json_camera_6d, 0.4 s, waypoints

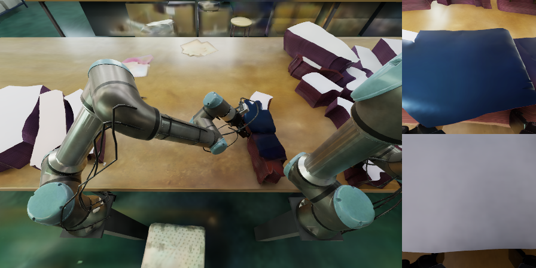R 708 121 796, 26 61 75, -19 79 -58, 86. L 251 -23 895, 67 41 62, 6 80 -59, 87. Camera 763, 0 -59 -81
{"right": {"position": [0.708, 0.121, 0.796], "rotation": [0.948, -0.006, -0.319, -0.189, 0.795, -0.577], "gripper": 0.086}, "left": {"position": [0.251, -0.023, 0.895], "rotation": [0.738, -0.435, -0.517, 0.060, 0.804, -0.591], "gripper": 0.087}}

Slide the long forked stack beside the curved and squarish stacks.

{"right": {"position": [0.693, 0.108, 0.784], "rotation": [0.948, -0.006, -0.319, -0.189, 0.795, -0.577], "gripper": 0.086}, "left": {"position": [0.286, -0.025, 0.895], "rotation": [0.729, -0.439, -0.526, 0.059, 0.805, -0.591], "gripper": 0.088}}
